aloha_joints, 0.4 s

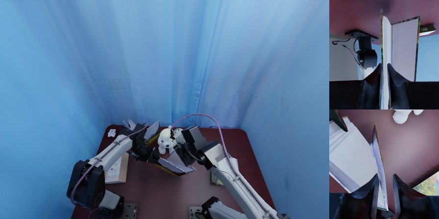R joints 34 62 70 -64 -3 -9, 196 -94 222, 43 36 -83, 69 -72 4, 23. L joints -18 84 61 -64 37 -85, 195 30 149, -14 -58 -80, 92 -37 11, 8. Camera -115 -22 881, 69 4 -72, 5 -100 -1
[-0.312, 1.458, 1.058, -1.111, 0.642, -1.487, 0.09, 0.594, 1.089, 1.225, -1.117, -0.060, -0.165, 0.26]

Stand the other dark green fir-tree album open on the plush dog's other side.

[-0.312, 1.458, 1.058, -1.111, 0.642, -1.487, 0.00, 0.507, 0.974, 1.039, -0.947, -0.217, -0.281, 0.26]
